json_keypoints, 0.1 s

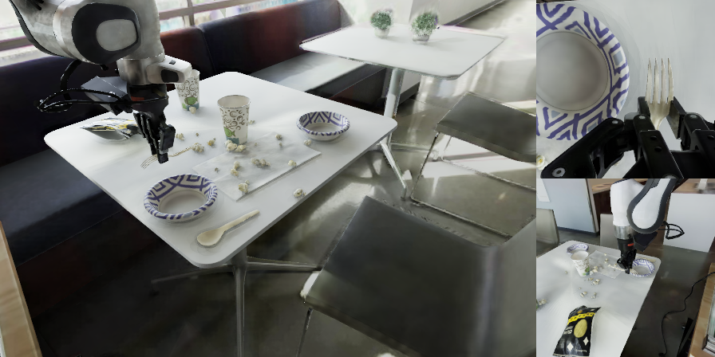R 439 129 79, -3 -1 -100, -7 100 0, 23. Camera 218 -531 473, 51 64 -58, 78 -63 -2
{"arm": {"points": [442.2, 130.0, 198.6, 440.3, 108.0, 78.8, 437.2, 150.7, 78.6]}}

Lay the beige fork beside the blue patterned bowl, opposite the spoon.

{"arm": {"points": [416.2, 143.5, 161.1, 416.4, 133.2, 41.2, 416.4, 153.2, 41.1]}}
